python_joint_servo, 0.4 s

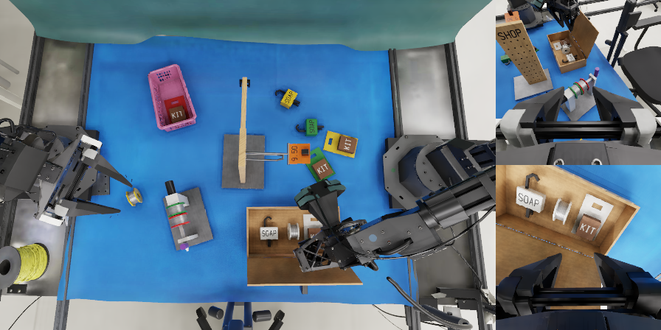R joints 32 -1 29 3 57 95, -179 -182 109, -6 4 -100, 41 -91 -6, 48. L joints -19 -57 62 -4 16 3, -94 213 248, -31 -84 -44, -94 35 1, 43. Camera -132 -15 771, 19 0 -98, 2 -100 1
right.servo_j([0.552, -0.024, 0.500, 0.052, 0.997, 1.666])
right.gripper.move(0.048)
left.servo_j([-0.329, -0.991, 1.087, -0.068, 0.272, 0.060])
left.gripper.move(0.043)

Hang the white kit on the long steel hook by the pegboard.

right.servo_j([0.566, 0.018, 0.536, 0.023, 0.964, 1.955])
